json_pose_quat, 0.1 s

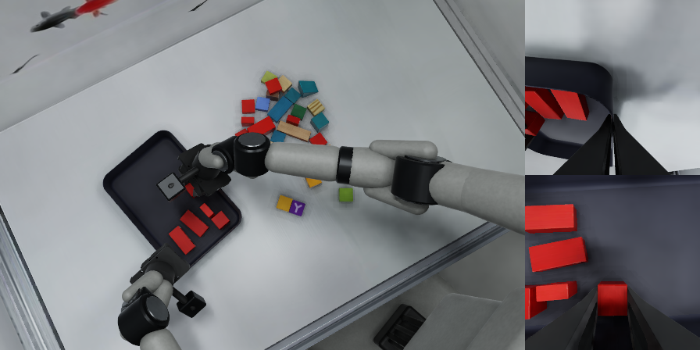R 564 106 34, 9 50 -86, 98 -17 0, 28. L 507 257 35, 33 -18 -93, 11 98 -15, 2. Camera 345 118 1041, 12 -13 -98, -75 -66 0
{"right": {"position": [0.564, 0.106, 0.034], "rotation": [0.170, -0.738, -0.620, -0.204], "gripper": 0.028}, "left": {"position": [0.507, 0.257, 0.035], "rotation": [0.172, 0.044, 0.981, -0.085], "gripper": 0.002}}

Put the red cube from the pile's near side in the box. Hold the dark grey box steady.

{"right": {"position": [0.562, 0.105, 0.031], "rotation": [0.171, -0.738, -0.622, -0.200], "gripper": 0.023}, "left": {"gripper": 0.000}}
